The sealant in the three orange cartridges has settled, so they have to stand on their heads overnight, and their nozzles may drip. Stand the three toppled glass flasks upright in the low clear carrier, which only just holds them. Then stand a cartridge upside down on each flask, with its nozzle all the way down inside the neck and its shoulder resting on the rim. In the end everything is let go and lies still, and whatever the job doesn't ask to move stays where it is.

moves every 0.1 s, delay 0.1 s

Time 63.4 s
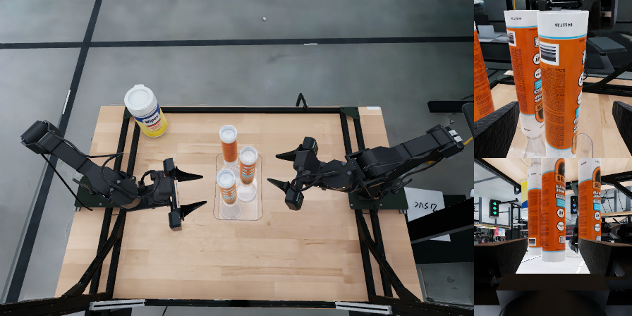C567 R521676314415540533464500407068 L476681301597513520520500402067

L500500500
L500499500
hold
hold
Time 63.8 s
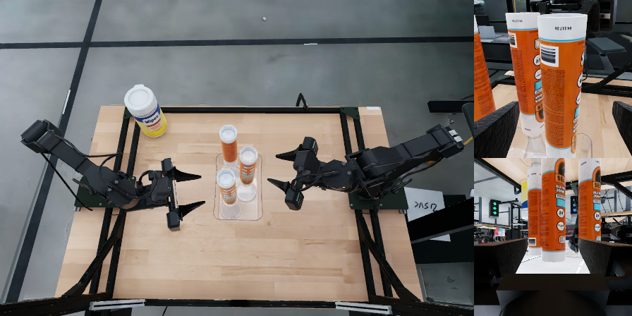C567 R521676314415540533464500407068 L476681301597513520520500402067

hold
hold
hold
hold
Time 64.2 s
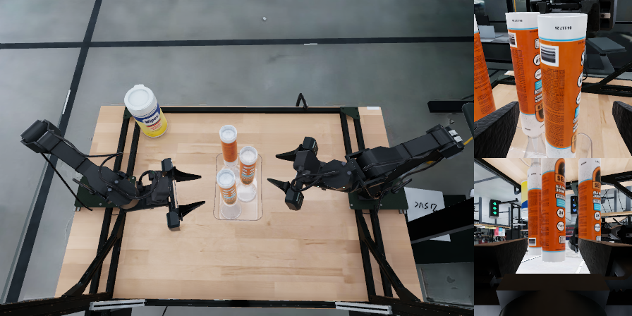C567 R521676314415540533464500407068 L476681301597513520520500402067

hold
hold
hold
hold
